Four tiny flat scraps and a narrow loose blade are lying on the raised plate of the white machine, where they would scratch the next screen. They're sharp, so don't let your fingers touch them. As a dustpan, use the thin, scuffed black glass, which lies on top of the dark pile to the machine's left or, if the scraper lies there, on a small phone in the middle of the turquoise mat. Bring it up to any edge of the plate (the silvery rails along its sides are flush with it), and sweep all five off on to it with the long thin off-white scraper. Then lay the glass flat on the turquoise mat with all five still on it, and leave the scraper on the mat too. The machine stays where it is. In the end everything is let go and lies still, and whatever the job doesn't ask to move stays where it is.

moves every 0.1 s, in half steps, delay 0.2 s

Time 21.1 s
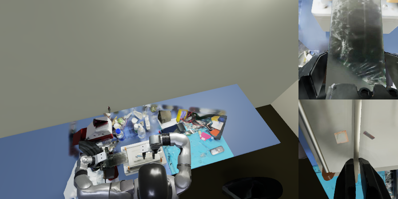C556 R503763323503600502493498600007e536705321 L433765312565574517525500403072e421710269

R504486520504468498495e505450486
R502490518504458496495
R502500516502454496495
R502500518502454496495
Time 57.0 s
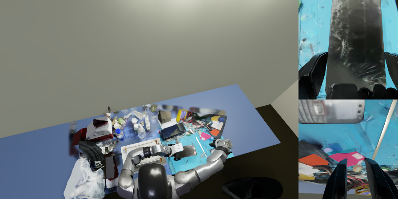C556 R600775340487593535405498468022e576713296 L546777327567573512518500402072e474739312

R504502496 L524514498504504500490
R502502496 L518508498
R502500498 L516506498504504500490
L515508495504504502490
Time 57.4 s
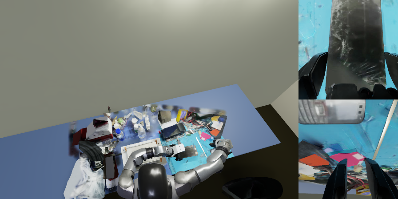C556 R600775340487593535405499468022e576713296 L548781328567574512518500402072e477740310

L517510496504504502490
L515510495504504502490
L513506495506506503490
L511506495504506502490
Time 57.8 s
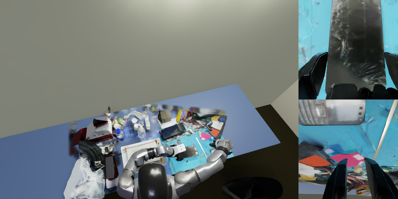C556 R600775340487593534405499469022e576713296 L549783328565575512519499402072e479740310

L511504493504506502490
L511504495504506502490
L511502493504506502490
L511502495506506503490
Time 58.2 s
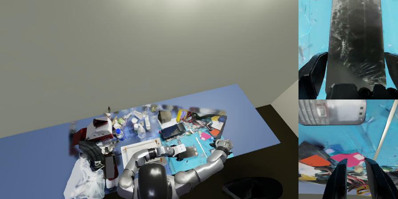C556 R601775340488593534405499469022e576713296 L550785328564576511519498402072e480740309

L511500495506506503490
L511500495506506503490
L511500495506506503490
L511500495506506501490
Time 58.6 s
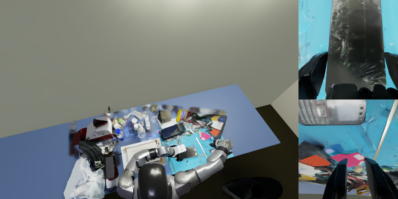C556 R601775340487593534405499469022e576713296 L550787328563577511519498402072e481740309

L511498495506506501490
L511498495506506501490
L509502493504506502490
L511502493504506500490
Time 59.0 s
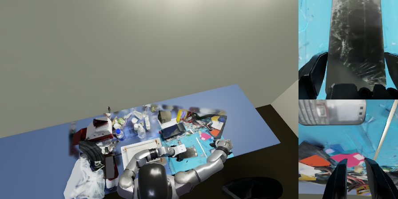C556 R601775340487593534405499469022e576713296 L550788328562577511519498402072e482740309

L511502493506506501490
L509502493506506503490
L509502491504506502490
L507502491504506502490
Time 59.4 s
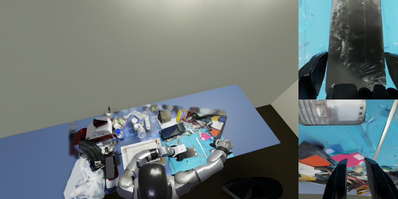C556 R601775340487593534405499469022e576713296 L550789328562577511519498402072e482740308

L505500492504506502490
L505500492504506502490
L505500492504506502490
L505500492504506502490
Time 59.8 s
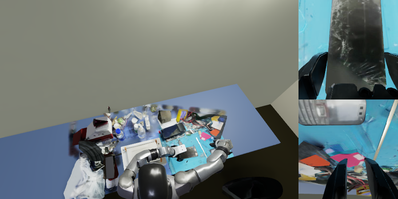C556 R601775340487593534405499469022e576713296 L550789328563577511519498402072e483740308

L503500494
L502500496
hold
hold
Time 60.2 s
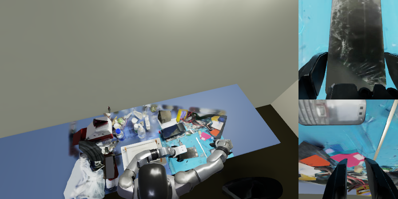C556 R601775340487593534405499469022e576713296 L551789328563577510517499401072e483740308

hold
hold
L500500500502500500514
L500500500500498500510
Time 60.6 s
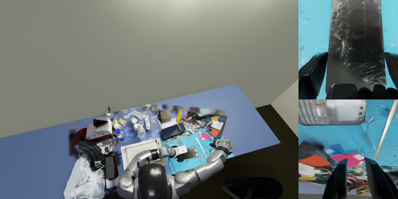C556 R601775340487593534405499469022e576713296 L551789327562578510516500401072e483740308

L500500500500500500508
hold
hold
hold
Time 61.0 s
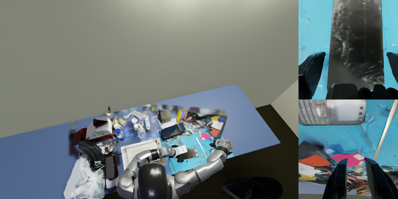C556 R601775340487593534405499469022e576713296 L551789328562578511516501401080e483740308

L500490498
L500480498
L500470500
L504462502
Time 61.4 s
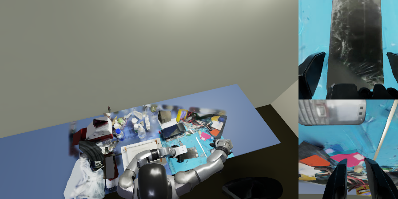C556 R601775340487593534405499469022e576713296 L551789327561578510516500401081e483740308

L502462502
L500464502
L500464502
L500462502
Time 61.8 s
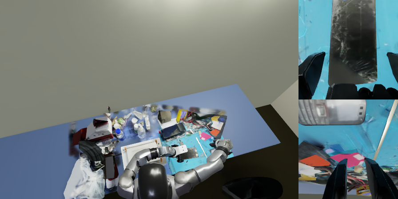C556 R601775340487593534405499469022e576713296 L550784327561579509515500401081e482738309

L500462502
L500460502
L500460502
L498460502
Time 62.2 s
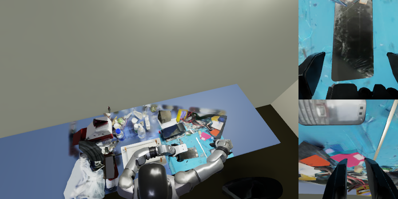C556 R601775340487593534405499469022e576713296 L549779327561579509515500401081e481736311

L500472502
L504482502
L503488506
L503488506
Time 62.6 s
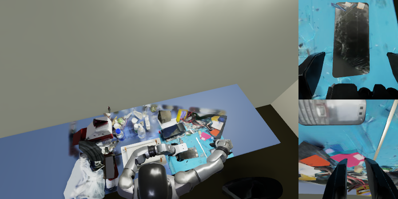C556 R601775340487593534405499469022e576713296 L549775326561579509515500401081e480735312

L503490506
L503490506
L504492504
L504494502
hold
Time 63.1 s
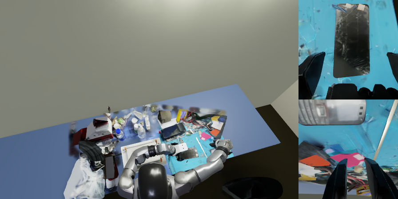C556 R601775340487593534405499469022e576713296 L549775326561578509515500401081e480735312

hold
hold
hold
hold
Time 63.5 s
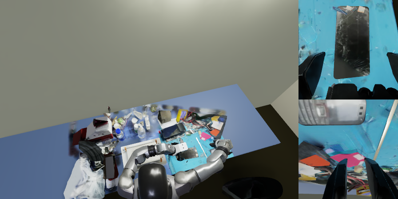C556 R601775340487593534405499469022e576713296 L549774327562578509515500401081e480735312

hold
hold
hold
hold
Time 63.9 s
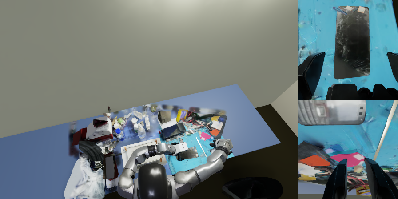C556 R601775340487593534405499469022e576713296 L549774327562578509515500401081e480735312

hold
hold
hold
hold
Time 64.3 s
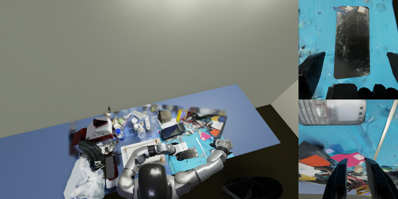C556 R601775340487593534405499469022e576713296 L549774327562578509515500401081e480735312

hold
hold
hold
hold
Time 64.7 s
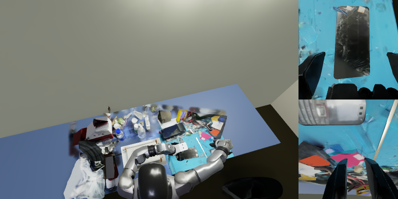C556 R601775340487593534405499469022e576713296 L549774327562578509515500401081e480735312

done
